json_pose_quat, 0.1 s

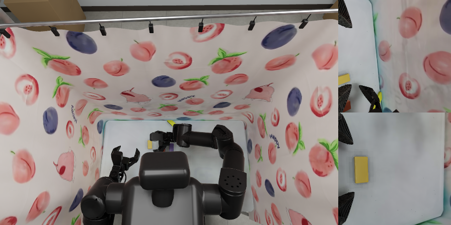R 313 103 51, -2 58 -81, 100 3 0, 85. L 269 225 222, 80 -12 -59, -15 -99 1, 95. Camera 37 -31 1448, 34 2 -94, 0 -100 -2
{"right": {"position": [0.313, 0.103, 0.051], "rotation": [0.219, -0.661, -0.685, -0.214], "gripper": 0.085}, "left": {"position": [0.269, 0.225, 0.222], "rotation": [0.038, 0.888, -0.063, 0.453], "gripper": 0.095}}

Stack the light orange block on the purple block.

{"right": {"position": [0.313, 0.113, 0.050], "rotation": [0.229, -0.657, -0.685, -0.217], "gripper": 0.084}}
